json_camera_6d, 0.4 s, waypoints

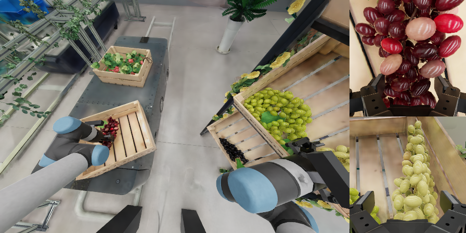R 431 124 270, 97 -12 20, 19 90 -39, 85. L -458 164 661, -2 46 89, 99 -10 8, 64. Camera 763, 0 -44 -90
{"right": {"position": [0.431, 0.124, 0.270], "rotation": [0.139, -0.420, -0.897, 0.189, 0.900, -0.392], "gripper": 0.085}, "left": {"position": [-0.458, 0.164, 0.661], "rotation": [-0.130, -0.884, 0.450, 0.991, -0.105, 0.081], "gripper": 0.064}}

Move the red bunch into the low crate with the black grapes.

{"right": {"position": [0.431, 0.124, 0.270], "rotation": [0.139, -0.421, -0.897, 0.189, 0.900, -0.393], "gripper": 0.085}, "left": {"position": [-0.458, 0.161, 0.658], "rotation": [-0.130, -0.887, 0.444, 0.991, -0.105, 0.080], "gripper": 0.025}}
